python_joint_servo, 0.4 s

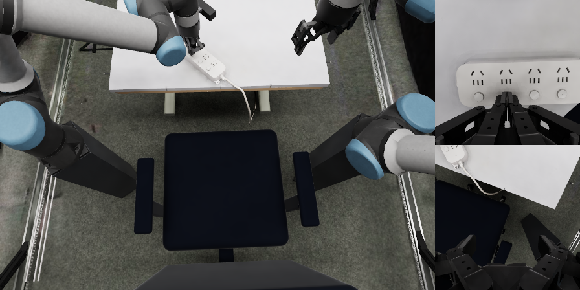R joints -203 -118 116 -90 -90 18, 150 -238 303, 0 1 -100, 34 -94 -1, 85. L joints -191 -70 112 -132 -90 -21, 331 88 59, 1 0 -100, -73 -69 0, 1. Camera -275 24 859, 30 -2 -95, -4 -100 1
right.servo_j([-3.548, -2.051, 2.032, -1.562, -1.562, 0.320])
right.gripper.move(0.085)
left.servo_j([-3.337, -1.226, 1.958, -2.304, -1.567, -0.359])
left.gripper.move(0.001)

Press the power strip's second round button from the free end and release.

left.servo_j([-3.337, -1.214, 1.963, -2.319, -1.567, -0.359])
left.gripper.move(0.000)
